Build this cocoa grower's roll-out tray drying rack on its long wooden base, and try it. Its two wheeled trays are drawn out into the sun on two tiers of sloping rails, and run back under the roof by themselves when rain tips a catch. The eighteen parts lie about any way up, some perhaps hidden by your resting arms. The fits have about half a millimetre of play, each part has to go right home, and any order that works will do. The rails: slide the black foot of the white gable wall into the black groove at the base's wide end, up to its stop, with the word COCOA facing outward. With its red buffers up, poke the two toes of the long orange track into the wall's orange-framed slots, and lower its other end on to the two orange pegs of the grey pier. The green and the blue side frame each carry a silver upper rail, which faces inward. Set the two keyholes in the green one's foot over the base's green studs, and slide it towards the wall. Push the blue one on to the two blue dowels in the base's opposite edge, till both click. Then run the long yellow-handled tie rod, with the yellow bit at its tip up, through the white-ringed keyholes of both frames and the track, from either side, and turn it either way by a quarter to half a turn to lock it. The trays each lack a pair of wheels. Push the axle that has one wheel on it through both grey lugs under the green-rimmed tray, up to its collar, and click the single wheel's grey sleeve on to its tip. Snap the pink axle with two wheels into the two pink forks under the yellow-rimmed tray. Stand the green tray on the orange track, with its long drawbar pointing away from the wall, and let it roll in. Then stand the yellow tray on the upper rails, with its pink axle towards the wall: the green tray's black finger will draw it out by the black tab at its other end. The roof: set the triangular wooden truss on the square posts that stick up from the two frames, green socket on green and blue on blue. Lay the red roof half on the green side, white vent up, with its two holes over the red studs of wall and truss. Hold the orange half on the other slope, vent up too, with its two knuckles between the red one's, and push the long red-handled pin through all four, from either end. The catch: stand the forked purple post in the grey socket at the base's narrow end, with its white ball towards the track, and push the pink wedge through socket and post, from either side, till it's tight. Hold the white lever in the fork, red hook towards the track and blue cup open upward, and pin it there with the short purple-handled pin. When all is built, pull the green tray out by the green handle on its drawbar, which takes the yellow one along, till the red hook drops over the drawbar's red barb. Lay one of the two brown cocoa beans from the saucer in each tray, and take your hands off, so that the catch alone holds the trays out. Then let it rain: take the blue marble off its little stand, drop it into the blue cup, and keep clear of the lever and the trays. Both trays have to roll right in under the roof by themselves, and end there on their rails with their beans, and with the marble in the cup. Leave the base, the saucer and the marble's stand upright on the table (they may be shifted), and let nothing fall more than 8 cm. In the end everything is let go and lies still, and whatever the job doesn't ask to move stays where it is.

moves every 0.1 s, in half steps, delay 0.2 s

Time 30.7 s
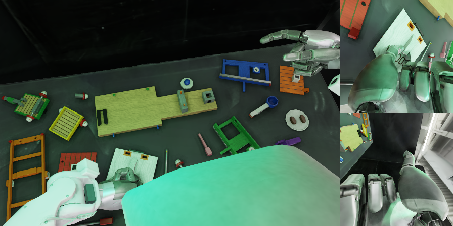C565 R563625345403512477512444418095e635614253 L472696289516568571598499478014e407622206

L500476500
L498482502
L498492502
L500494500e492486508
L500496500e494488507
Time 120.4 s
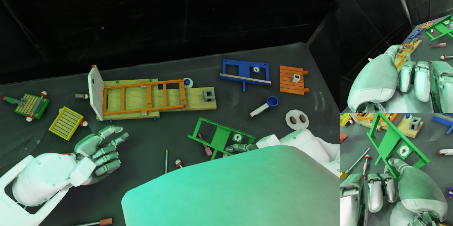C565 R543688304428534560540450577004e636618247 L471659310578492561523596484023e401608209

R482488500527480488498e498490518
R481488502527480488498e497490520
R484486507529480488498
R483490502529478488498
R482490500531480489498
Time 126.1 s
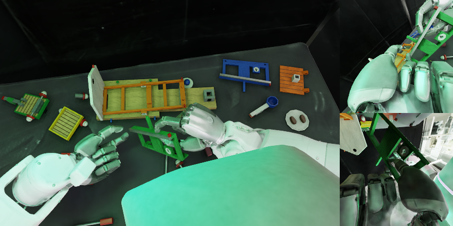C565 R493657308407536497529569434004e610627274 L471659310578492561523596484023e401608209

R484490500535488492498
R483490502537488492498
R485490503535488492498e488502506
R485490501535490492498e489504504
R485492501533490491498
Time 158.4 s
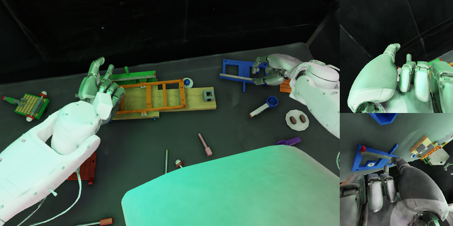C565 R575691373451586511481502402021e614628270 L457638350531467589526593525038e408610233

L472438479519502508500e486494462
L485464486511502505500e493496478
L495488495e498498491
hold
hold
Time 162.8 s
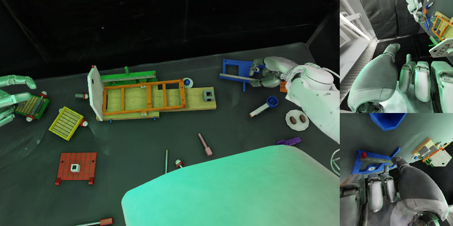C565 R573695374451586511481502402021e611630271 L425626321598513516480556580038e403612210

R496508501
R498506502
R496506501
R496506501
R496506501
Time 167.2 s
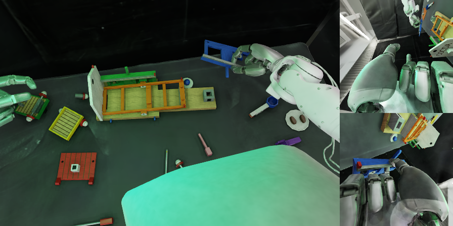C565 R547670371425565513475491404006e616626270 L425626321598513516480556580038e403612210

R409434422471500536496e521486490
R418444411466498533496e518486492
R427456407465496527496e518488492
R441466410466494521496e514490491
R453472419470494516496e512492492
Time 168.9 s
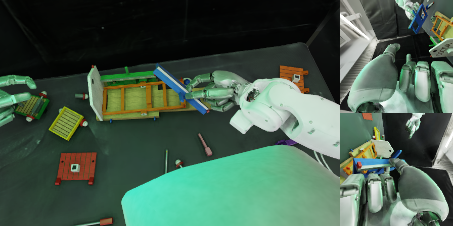C565 R510652332404524483496431428006e620621270 L425626321598513516480556580038e403612210

R428540448457494507496e456492541
R438538455462494504496e459490538
R455530465471496500496e467490529
R474518480484498498496e479492518
R490508491e492496506
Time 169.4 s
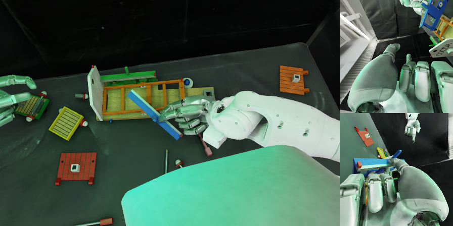C565 R493662320404511473502410457006e611620278 L425626321598513516480556580038e403612210

hold
hold
hold
hold
L500500500500500500484
L500500500500500500484
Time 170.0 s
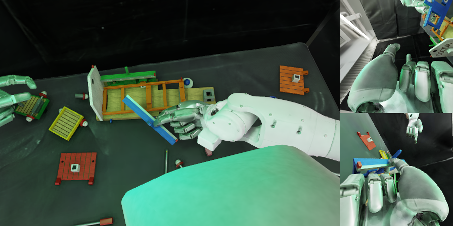C565 R492663319405511472502409459006e609619280 L425626321598513516480556580038e403612210

L500500500500500500493
hold
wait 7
L506504501e500502500
L518514504498498500500e500502498
L535528508492494498500e501504496
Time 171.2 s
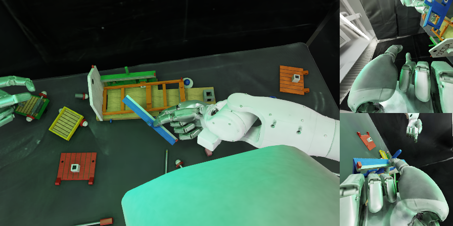C565 R492663319405511472502409459006e609619280 L425626321598513516480556580023e403612210

L551540510489492495500e501506494
L562552508485490494500e502506492
L573560502481486494500e502506490
L581566494477484493500e503508488
L584572484476486490500e503508488
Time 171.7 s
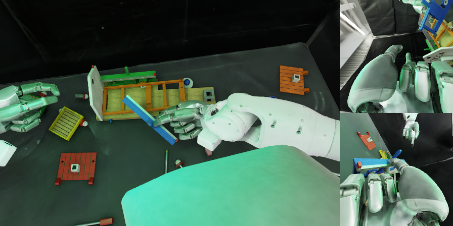C565 R492663319405511472502409459006e609619280 L437636323597511522476564573023e403613208

L584570474474486490500e503508488
L582568465471486491500e503506488
L575562460471486491500e503506488
L567554458473488494500e502506490
L555544459477490495500e502504492
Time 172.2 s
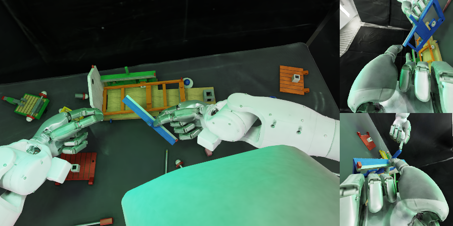C565 R492663319405511472502409459006e609619280 L459654317594510533473581551023e404615205

L541532466482492496500e502502492
L523518479488496497500e501502496
L508506492e500500498
hold
hold
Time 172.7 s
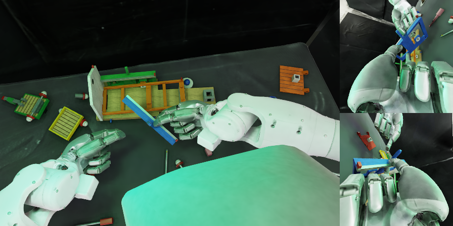C565 R492663319405511472502409459006e609619280 L470662309592513537473590535023e404616204

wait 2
L505500505e501502506
L514498518500498498500e501504521
L524496530e502506537
L530492538e503502550
L532490540e502498554
L527490535e503496548
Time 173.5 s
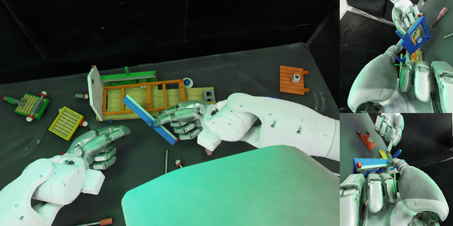C565 R492663319405511472502409459006e609619280 L473662313592512538474590535023e405617208

L517492524502502502500e503496531
L506496512e501498513
hold
hold
hold
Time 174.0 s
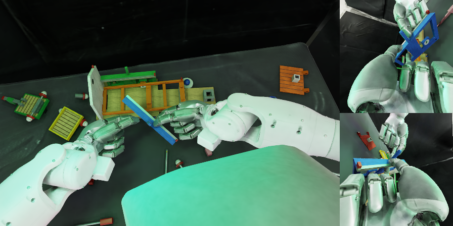C565 R492663319405511472502409459006e609619280 L478661319592513538473590535023e405616217

hold
L505500505
L508498510
L510498510
L508498510
L508498508
L505500505500498500500
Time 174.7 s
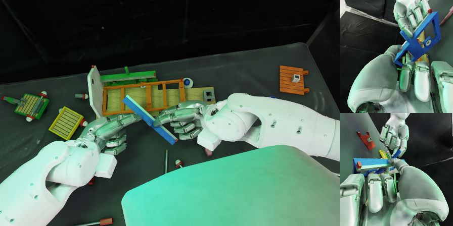C565 R492663319405511472502409459006e609619280 L479661321592513538473590535023e406617219

L505500505e497490512
L505498507e497490514
L504496509
L505498505
L505498505
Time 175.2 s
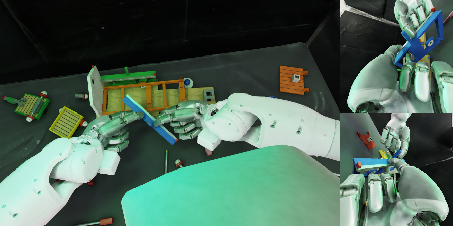C565 R492664319405511472501409459006e609619280 L481661323592513538473590535023e406617221

L505500505
L505500505
L505500505
L505498507e499490512
L501500504e498488510
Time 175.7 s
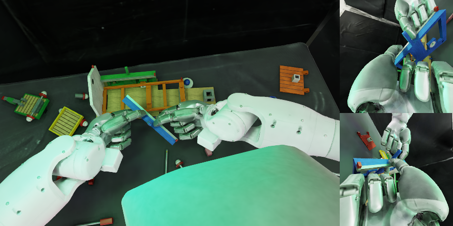C565 R492664319405511472502409459006e609619280 L482660324592513538473590535023e407617223

L499496506502498500487
L501498506500498500487
L503498507
L501500506
L499500504500500500492
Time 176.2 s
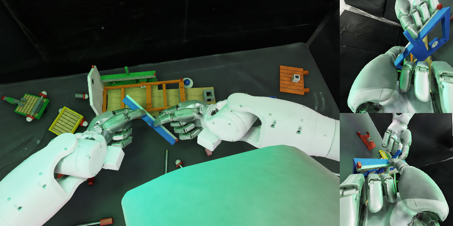C565 R492663319405511472502409459006e609619280 L483660325591513539473590535008e407616224

L500500502500500500492
hold
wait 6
R500500500500500500514
R500500500500500500506
hold
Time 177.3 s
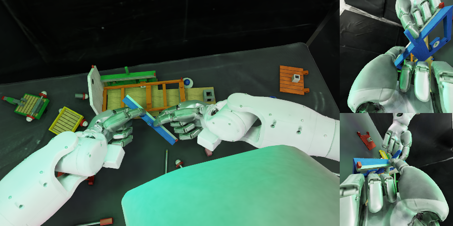C565 R492664319405511472502409459006e609619280 L483660326591513539473590535007e407617225

hold
hold
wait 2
R502500498500500500509
R505500497500500500509
R505500497500500500505
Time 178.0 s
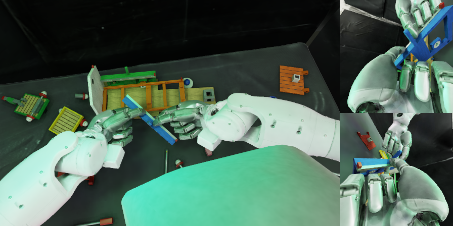C565 R492663319405511472502409459011e609619280 L483660326591513539473590535007e407617225

hold
Re501488506
Re501490506
hold
hold
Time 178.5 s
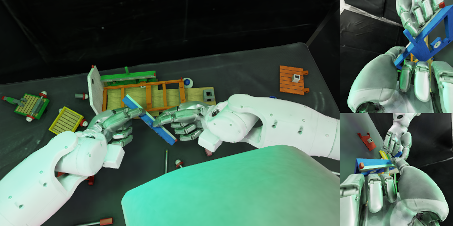C565 R492663318405511472502409459016e610618280 L483660326591513539473590535007e407617225

hold
hold
hold
hold
hold
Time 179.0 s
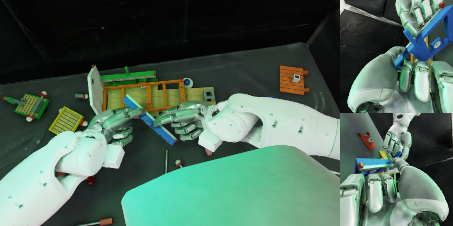C565 R492663319405511472502409459016e610618280 L483660326591513539473590535007e407617225

R508500502
R513500505
R513498505
R514498503
R512498503e507482504
R510498502e505480507
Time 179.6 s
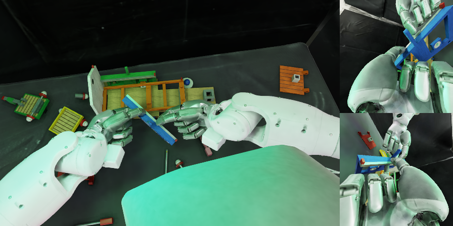C565 R495663320405511472502409459016e611617280 L483660326591513539473590535007e407617225

R509498504
R510500502
R508498502
R506498501
R506500501
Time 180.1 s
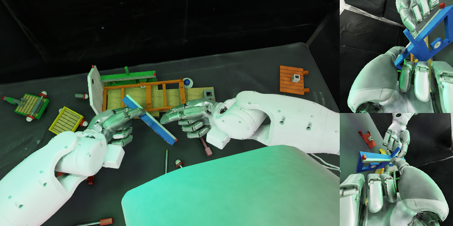C565 R497663320405511472502409459016e613614280 L483660326591513539473590535006e407617225

R508500502e503484505
R508498502e503482507
R506496501
R506500501
R506500501
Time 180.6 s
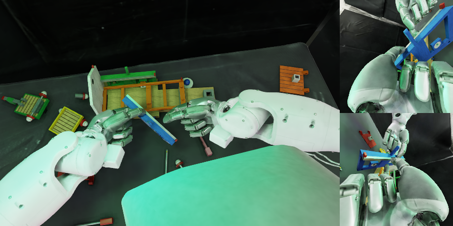C565 R499663321405511472501409459016e613612280 L483660326591513539473590535006e407617225

R508498502
R508498502
R504500501
R502500498500500500523
R500500498500500500523e499490504
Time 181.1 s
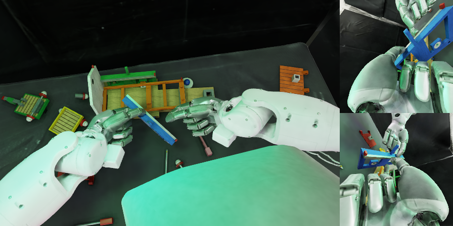C565 R501662321404511472502409459016e614611280 L483660326591513539473590535006e407617225

R500502500500500500512e497490505
hold
hold
hold
hold
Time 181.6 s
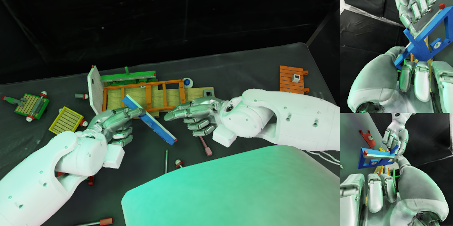C565 R501663321404511473502409459037e614610280 L483660326591513539473590535006e407617225

hold
hold
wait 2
R510490510503500503500e507500495
R538464540514502511500e525498481
R580436574527506518500e547496464
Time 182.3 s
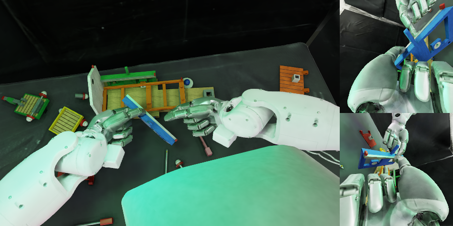C565 R501662322404510472502409459037e616610279 L483660326591513539473590535006e407617225

R623414590536506521500e561492448
R661404586542504516500e570486436
R683404569543504508500e570478428
R687410545543502502500e562472426
R670422521536500496500e550470434
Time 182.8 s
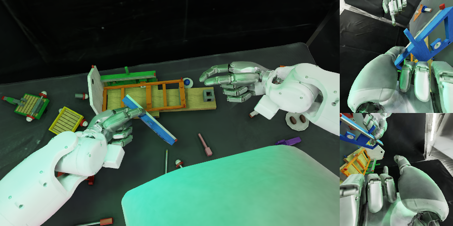C565 R530641340403503476514427433037e628607269 L483660326591513539473590535006e407617225

R634440504527500492500e537474447
R582464498516500493500e522482466
R531488499e507492487
R506500499
hold
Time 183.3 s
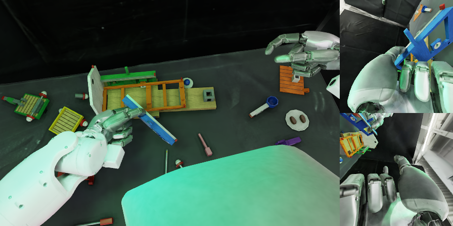C565 R563625344403512478512445417037e638601255 L483660326591513539473590535006e407617225

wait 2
L500488500
L500476500
L500476500
L500488500
hold
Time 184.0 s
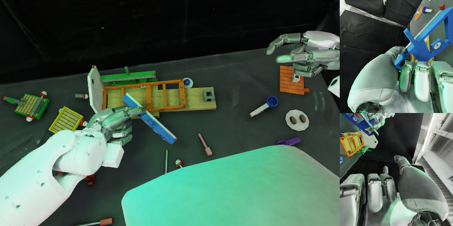C565 R564625344403512478512445417037e638601255 L483657326591513539473590535006e407616225

hold
hold
L497500503501496496496e500502498
L492500508496488489496e503506497
L484504515492476480496e503512495
L475510521488466473496e506518491
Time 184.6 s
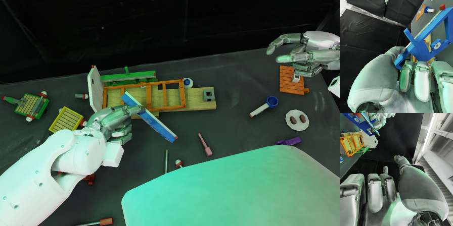C565 R564625344403512478512445417037e638601255 L482656326591511541474590534006e407616224

L464520521484460472496e509522490
L455534516480454471496e509524488
L448546511475452474496e509524486
L447556500472454477496e509524486
L451560491473458482496e510522484
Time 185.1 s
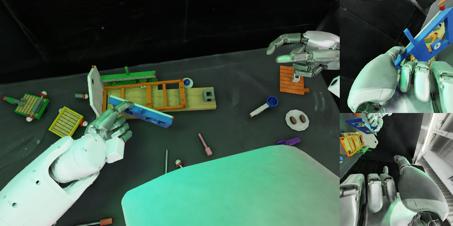C565 R564625344403512478512445417037e638601255 L472663331568499573491599510006e409621221

L460558485475466486496e509518486
L471548485480476489496e507514489
L482530490489486495496e503508495
L495512495496494499496e500502498
hold
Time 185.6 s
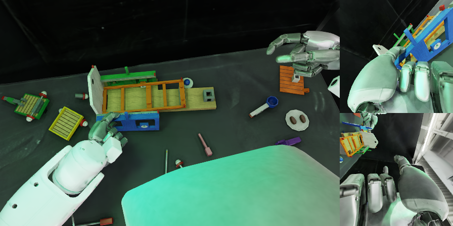C565 R564625344403512478512445417037e638601255 L462676328545508589503599490006e410625219

hold
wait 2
L499504506
L497508512502502498496
L499508514503502497496
L499508512
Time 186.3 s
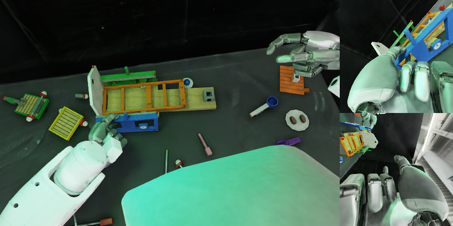C565 R564625344403512478512445417037e638601255 L462677329545508589503599490006e411625219

L499506512501500496496
L500506510
L500506508502500498496
L500504508
L499502504
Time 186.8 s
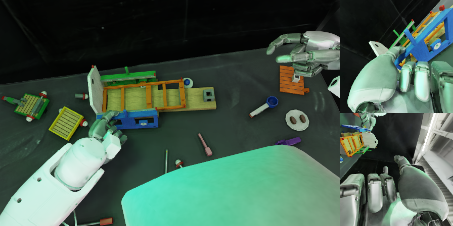C565 R564625344403512478512445417037e638601255 L462678332545506589505599491006e412627221

L499504504
L499506504e498494508
L501506504e498494510
L499504506
L499506504
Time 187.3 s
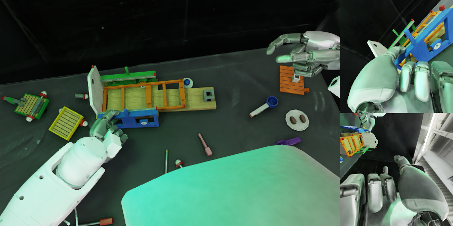C565 R564625344403512478512445417037e638601255 L462680333546505589506599492006e412627222

L501506504
L501506504
L501504504500500498496
L499506504
L499506504
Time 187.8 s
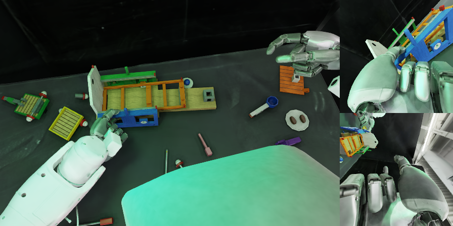C565 R564625344403512478512445417037e638601255 L461681334545505589506599492006e413627223

L501506504
hold
hold
hold
hold
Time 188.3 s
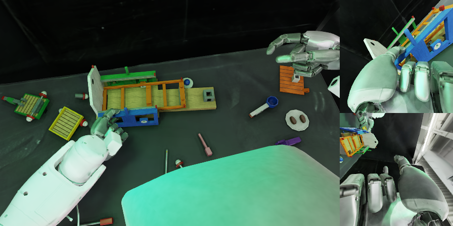C565 R564625344403512478512445417037e638601255 L461682335545504589506599492006e413628224

L500502500502502498496
L500504500504502499496
L500504502
L501502506
L501500506
L501500506
L498500508
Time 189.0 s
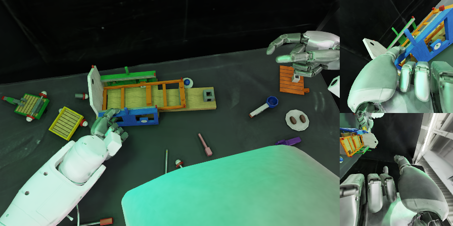C565 R564625344403512478512445417037e638601255 L461683336546503589507600493006e414628224

L500500508
L501500506
L501502506
L501502506
hold
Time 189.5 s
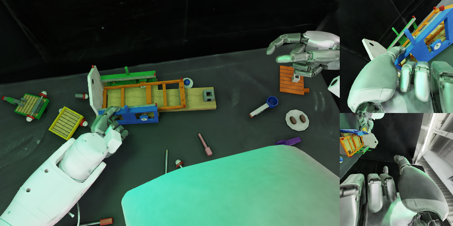C565 R564625344403512478512445417037e638601255 L461683338546503589507600493006e415628225

hold
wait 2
L499498504
L501498506
L500500508502500500496
L500500508504500501496
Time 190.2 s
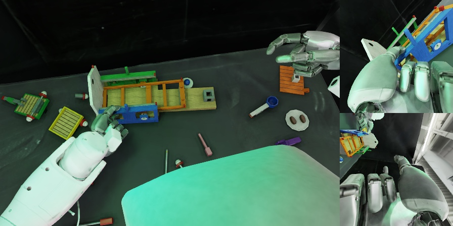C565 R564625344403512478512445417037e638601255 L461683339546503589507600493006e415629226

L501498506
L500498502508498500496
L500498502513498499496
L502498502515498499496
L502498502514496501496
